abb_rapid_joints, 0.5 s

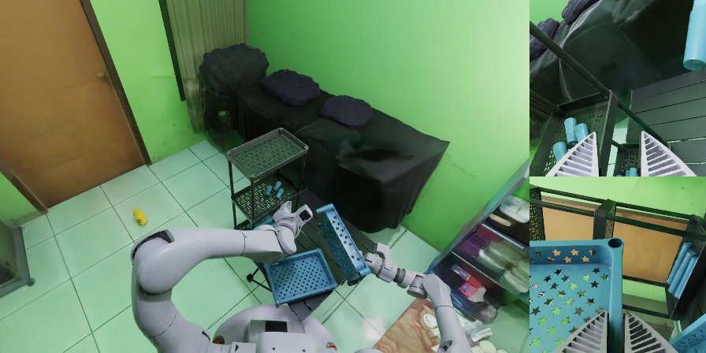R joints -58 -74 2 -82 115 -66 54, 461 -230 186, 38 92 8, 19 0 -98, 13. L joints -115 19 129 -130 -146 19 41, 535 -36 333, 83 -18 -53, -51 -65 -57, 40. Camera -125 59 1187, 70 2 -72, 5 -100 2
T_ROB_R: MoveAbsJ [-57.6,-74.1,1.8,-81.8,115.1,-66.0,54.3], vmax, fine, tool0;
T_ROB_R: g_MoveTo 13.1;
T_ROB_L: MoveAbsJ [-115.0,18.8,129.1,-130.3,-146.2,18.8,40.8], vmax, fine, tool0;
T_ROB_L: g_MoveTo 39.5;

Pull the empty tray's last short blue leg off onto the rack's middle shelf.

T_ROB_R: g_MoveTo 0.0;
T_ROB_L: MoveAbsJ [-114.7,29.5,133.6,-140.7,-128.8,10.9,36.0], vmax, fine, tool0;
T_ROB_L: g_MoveTo 41.4;
